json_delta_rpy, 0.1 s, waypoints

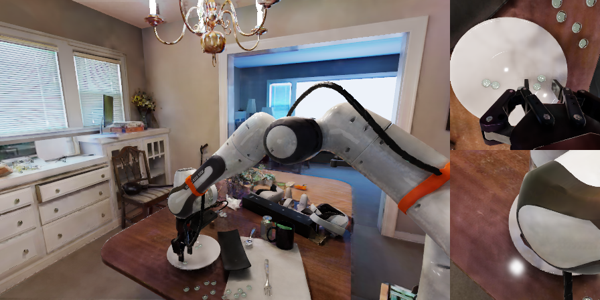R 712 20 44, -2 6 -100, -18 98 7, 49. Camera 123 515 621, 61 -77 -20, -78 -62 0

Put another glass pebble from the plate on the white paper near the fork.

{"arm": {"position": {"x": -2.3, "y": -1.0, "z": -16.1}, "rotation": {"roll": 0.0, "pitch": 0.0, "yaw": -0.1}}}
